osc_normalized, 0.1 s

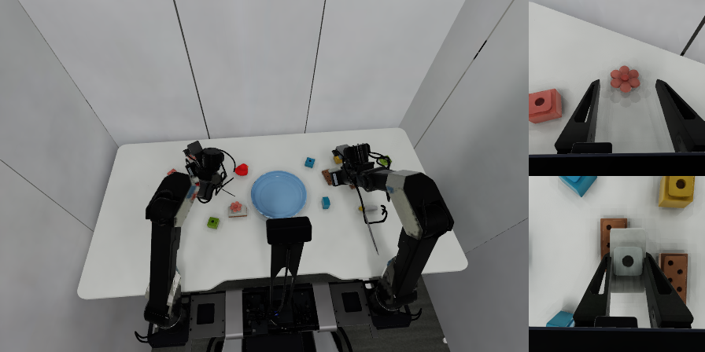R 403 -244 44, 61 16 -77, 25 -97 0, 31. L 518 270 49, 82 46 -34, 49 -87 1, 60. Camera -151 44 878, 56 -3 -83, -7 -100 -1

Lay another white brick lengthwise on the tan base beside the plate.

[0.019, 0.026, -0.023, -0.012, 0.007, 0.011, 0.62, 0.028, 0.019, -0.026, 0.000, 0.000, 0.000, -0.24]
